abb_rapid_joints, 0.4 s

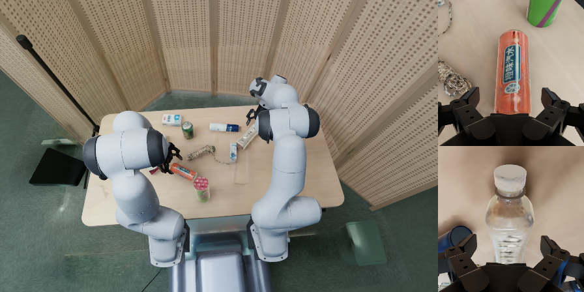R joints 3 40 -10 -97 26 106 -23, 555 -234 55, -41 37 -83, -68 -73 0, 85. L joints -18 8 25 -151 -40 129 115, 331 213 62, -26 -49 -84, -88 48 -1, 85. Camera -185 6 1218, 48 -2 -88, -4 -100 0
T_ROB_R: MoveAbsJ [2.7,39.8,-9.9,-97.0,26.1,105.7,-23.0], vmax, fine, tool0;
T_ROB_R: g_MoveTo 84.9;
T_ROB_L: MoveAbsJ [-18.3,7.7,25.2,-151.4,-40.4,129.5,115.0], vmax, fine, tool0;
T_ROB_L: g_MoveTo 84.9;

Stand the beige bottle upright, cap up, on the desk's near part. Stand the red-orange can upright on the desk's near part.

T_ROB_R: MoveAbsJ [4.0,39.5,-9.3,-102.2,27.1,112.0,-23.4], vmax, fine, tool0;
T_ROB_L: MoveAbsJ [-19.5,12.4,22.1,-152.5,-46.9,134.7,119.1], vmax, fine, tool0;
